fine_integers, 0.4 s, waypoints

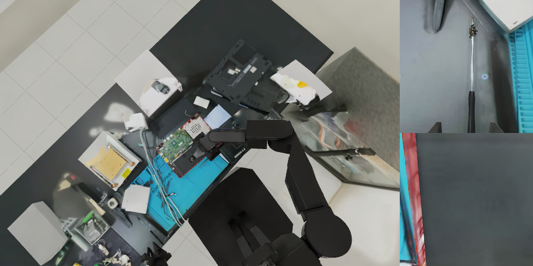R 441 -89 42, -4 -1 -100, 99 11 -4, 90. L 215 380 105, 69 13 -71, 19 -98 0, 29. Camera 404 -21 1194, 10 -7 -99, -58 -81 0
44055,-8872,4195,-20772,-23290,473,8953,21498,38024,10454,-28304,-2711,-11658,2946

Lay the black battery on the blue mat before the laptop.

45871,-8536,4796,-21089,-23215,-221,8977,21561,37673,12193,-28356,-2397,-11826,3044
